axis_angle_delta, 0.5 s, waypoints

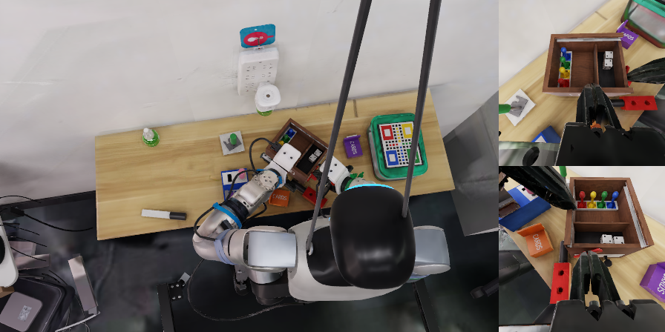R 229 -5 64, 45 61 -65, 80 -60 -1, 0. L 255 70 86, 57 -46 -68, -63 -78 1, 0. Camera -71 178 1220, 27 0 -96, 0 -100 0

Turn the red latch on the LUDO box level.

right position: 0.3 -0.6 -0.6; rotation: -0.30 0.76 -0.58 0.9
left position: -0.5 0.3 -0.6; rotation: 0.56 0.83 -0.04 1.9
